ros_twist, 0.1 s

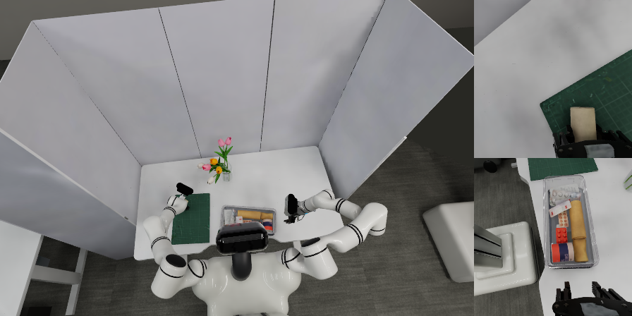R 260 -257 170, 8 33 -94, 97 -23 1, 41. L 440 323 29, 32 10 -94, -49 -83 -26, 39. Camera -110 15 1469, 50 -3 -86, -11 -99 -2

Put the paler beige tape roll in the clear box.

right_twist: {linear: {x: 0.000, y: 0.000, z: 0.000}, angular: {x: 0.00, y: 0.00, z: 0.00}}
right_gripper: {position: 0.040}
left_twist: {linear: {x: -0.034, y: -0.021, z: 0.120}, angular: {x: -0.03, y: 0.04, z: -0.08}}
left_gripper: {position: 0.030}
